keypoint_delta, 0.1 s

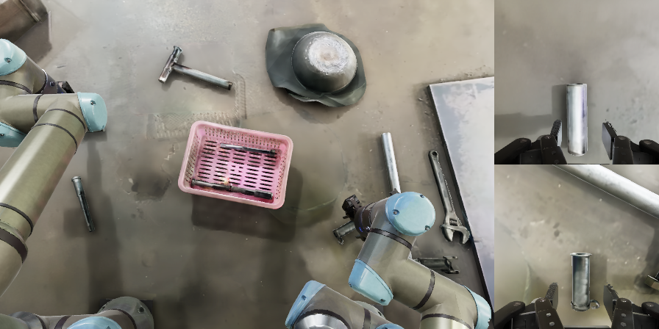R 278 901 64, 0 100 0, 49 0 -87, 54. L -466 901 354, 0 100 0, -7 0 100, 49. Camera 973, 0 97 24, 100 0 0

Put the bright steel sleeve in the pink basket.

R500500500502500496498500504 L500502500499499496499499505
